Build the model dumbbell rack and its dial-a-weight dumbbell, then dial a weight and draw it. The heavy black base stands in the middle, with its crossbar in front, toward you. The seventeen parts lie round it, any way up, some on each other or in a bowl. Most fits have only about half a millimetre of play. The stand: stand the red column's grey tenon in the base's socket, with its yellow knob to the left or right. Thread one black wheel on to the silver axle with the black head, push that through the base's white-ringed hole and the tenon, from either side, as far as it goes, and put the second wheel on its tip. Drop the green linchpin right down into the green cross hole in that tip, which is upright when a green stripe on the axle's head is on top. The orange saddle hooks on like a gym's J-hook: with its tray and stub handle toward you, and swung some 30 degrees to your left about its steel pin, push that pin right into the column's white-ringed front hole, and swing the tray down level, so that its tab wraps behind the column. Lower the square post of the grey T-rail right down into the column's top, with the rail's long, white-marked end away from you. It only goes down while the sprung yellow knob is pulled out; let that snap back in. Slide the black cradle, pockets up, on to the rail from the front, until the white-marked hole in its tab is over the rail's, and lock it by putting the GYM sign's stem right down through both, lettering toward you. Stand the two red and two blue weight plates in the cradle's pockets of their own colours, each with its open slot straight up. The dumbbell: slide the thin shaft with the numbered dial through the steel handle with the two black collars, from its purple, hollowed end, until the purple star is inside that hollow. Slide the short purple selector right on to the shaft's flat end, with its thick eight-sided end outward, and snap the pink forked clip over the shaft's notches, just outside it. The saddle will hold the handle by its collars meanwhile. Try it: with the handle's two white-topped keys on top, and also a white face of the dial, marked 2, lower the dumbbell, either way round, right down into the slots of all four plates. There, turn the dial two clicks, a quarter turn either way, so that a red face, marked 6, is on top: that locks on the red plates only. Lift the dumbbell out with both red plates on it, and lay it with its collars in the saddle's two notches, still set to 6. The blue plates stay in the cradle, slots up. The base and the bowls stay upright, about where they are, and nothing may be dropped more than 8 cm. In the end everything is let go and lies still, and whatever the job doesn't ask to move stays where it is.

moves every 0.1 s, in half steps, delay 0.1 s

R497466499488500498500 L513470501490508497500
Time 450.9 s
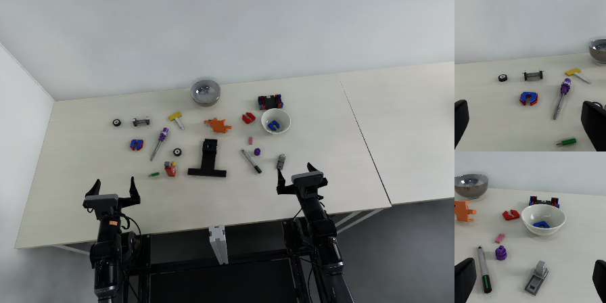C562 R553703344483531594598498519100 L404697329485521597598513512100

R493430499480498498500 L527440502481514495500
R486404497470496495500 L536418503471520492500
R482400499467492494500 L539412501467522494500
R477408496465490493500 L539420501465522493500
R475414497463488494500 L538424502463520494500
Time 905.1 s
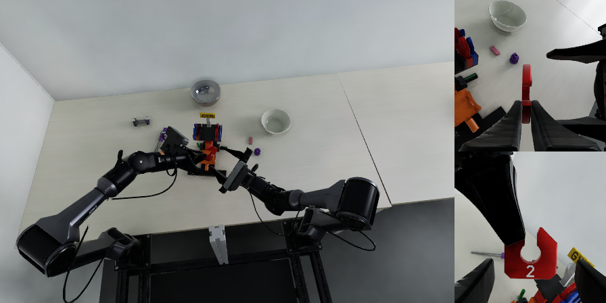C562 R489687345422504562555458572068 L477686346569560541566472430008

R515512489 L523500534475498517493
R507512495 L520512548465492525493
R505514496 L508530551462486533493
R505514496 L490538554467478535493
R505512496 L480538556472474537493
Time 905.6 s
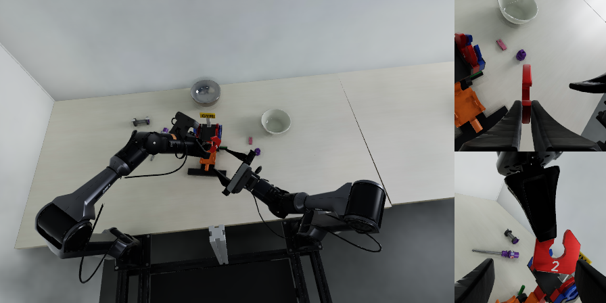C562 R490687344422505563555458572068 L480685357557575534574470440008

R503510497 L470536560476468536493
R502506499 L465532562480466534493
L461528563485462532493
L459524562490460532493
L456518561495458530493
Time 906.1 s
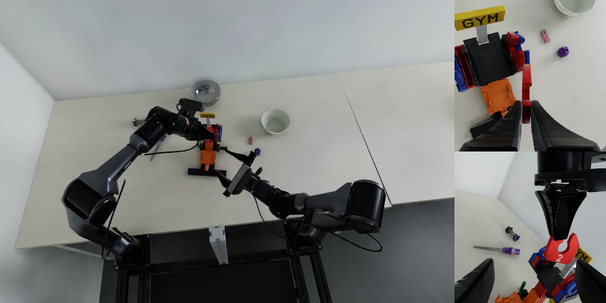C562 R491688343422506563555457572068 L476689369535587535589480460008

L453516560497456529493
L453512558500456526493
L454510551501458523493
L461508537501468519493
L473518520501480513493
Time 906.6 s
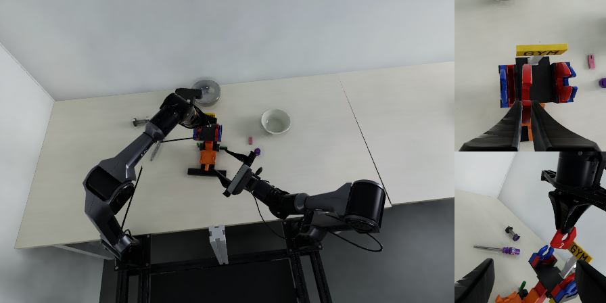C562 R491688343422506563555457572068 L469689381510590542599495487008

L483528507499490509493
L490536502499496507493
L493538503
L493534503
L493532505
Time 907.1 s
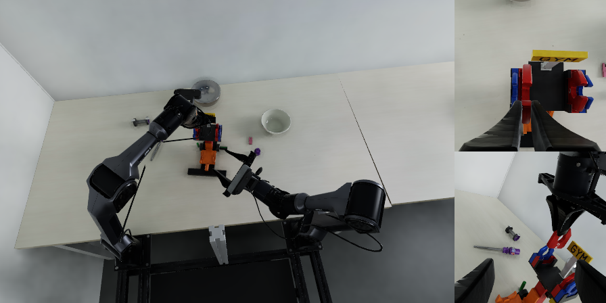C562 R491688343422506563555457572068 L467693383505590543600498493008

L493532503
L493532503
L493530503
L493522503
L493516503
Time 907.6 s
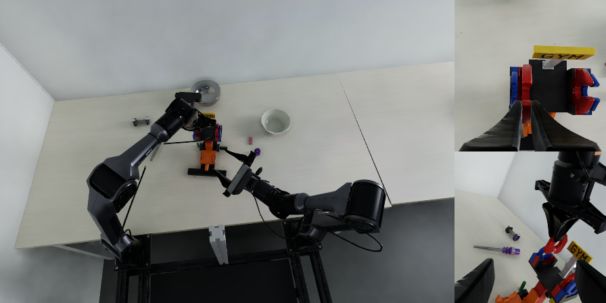C562 R491688343422506563555457572068 L467696383505590543600498493008

L493514503
L493514503
L493514503
L494514500
L496510500
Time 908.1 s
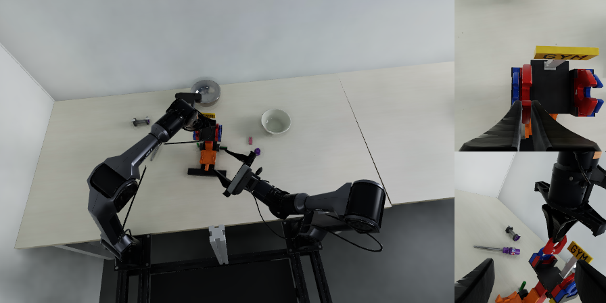C562 R490688343422506563555457572068 L466697383504590543600499493008

L498504501
hold
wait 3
L500504500497500499493
L501510502496502500493
L501510502
